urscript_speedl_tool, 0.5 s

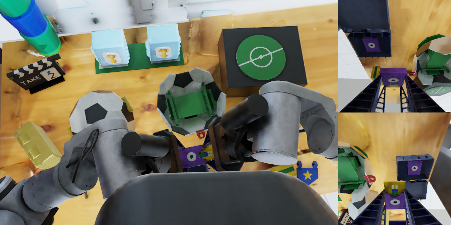R 95 735 94, -20 98 -3, 18 0 -98, 39. L 34 736 82, 39 92 9, -21 0 98, 47. Camera 888, 0 97 26, 100 0 0

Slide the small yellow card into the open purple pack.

speedl(in_tool([-0.001, 0.000, 0.000, 0.00, 0.00, 0.00]), a=5) # right
rq_move(255) # right
speedl(in_tool([0.000, 0.000, 0.000, 0.00, 0.00, 0.00]), a=5) # left
rq_move(249) # left
